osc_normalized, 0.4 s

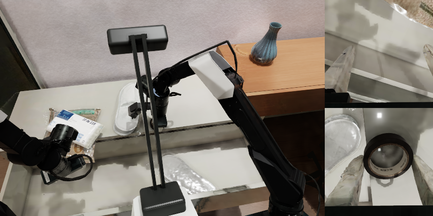R 374 -66 297, 9 6 -99, 99 -6 8, 63. L 220 267 321, 25 8 -96, 33 -95 0, 90. Camera -119 29 987, 63 -14 -77, -22 -97 0

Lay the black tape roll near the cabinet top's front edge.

[-0.006, -0.378, 0.206, -0.002, 0.002, 0.001, 0.11, 0.000, 0.000, 0.000, 0.000, 0.000, 0.000, -0.78]
